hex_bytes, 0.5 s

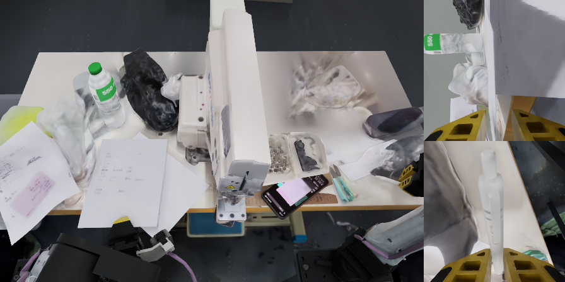R 478 649 282, -29 94 15, -41 2 -91, 9. L -185 676 188, -23 23 95, 8 97 -21, 20. Camera 706, 2 85 52, 100 -2 0

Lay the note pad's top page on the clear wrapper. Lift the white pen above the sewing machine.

66A86B6247718F7611F2E8A367679D7C784A86FFB9
